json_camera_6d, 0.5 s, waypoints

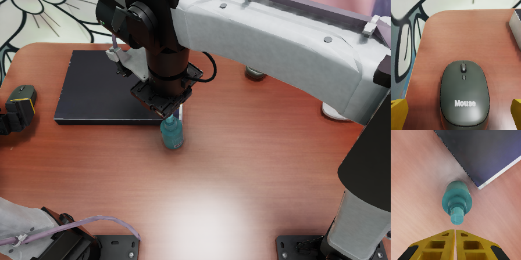R -51 -43 505, -10 38 92, 62 -70 35, 0. L -437 -63 629, 2 -53 85, 100 2 -1, 90. Camera 581, -1 -46 -89
{"right": {"position": [-0.051, -0.043, 0.505], "rotation": [-0.775, -0.610, 0.167, 0.624, -0.697, 0.352], "gripper": 0.000}, "left": {"position": [-0.437, -0.063, 0.629], "rotation": [0.012, -0.849, -0.528, 1.000, 0.019, -0.008], "gripper": 0.090}}

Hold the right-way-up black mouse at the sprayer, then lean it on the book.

{"right": {"position": [-0.050, -0.043, 0.503], "rotation": [-0.772, -0.614, 0.161, 0.627, -0.696, 0.350], "gripper": 0.000}, "left": {"position": [-0.434, -0.062, 0.660], "rotation": [-0.012, -0.857, -0.515, 0.999, 0.004, -0.031], "gripper": 0.076}}
